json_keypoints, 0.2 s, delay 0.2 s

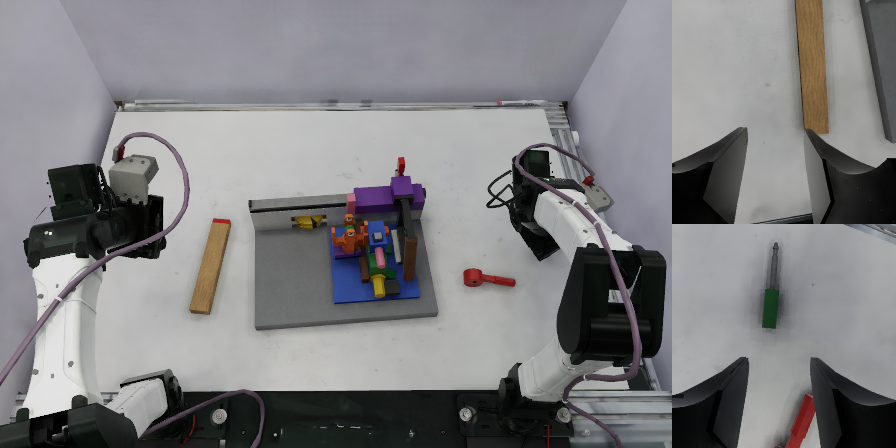R 314 -400 84, 19 -60 -78, -94 -33 2, 47. L 261 333 204, 63 -13 -76, -19 -98 0, 44. Camera -168 9 954, 52 0 -86, -1 -100 0
{"right": {"points": [291.3, -328.3, 177.3, 345.9, -389.0, 83.3, 282.8, -410.8, 84.4]}, "left": {"points": [185.4, 347.8, 295.4, 255.0, 301.4, 203.6, 267.4, 364.1, 203.6]}}

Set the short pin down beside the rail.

{"right": {"points": [311.7, -339.6, 164.5, 363.0, -408.8, 74.3, 297.2, -425.0, 74.8]}, "left": {"points": [191.4, 350.1, 296.8, 262.1, 306.1, 204.6, 273.0, 369.4, 205.1]}}
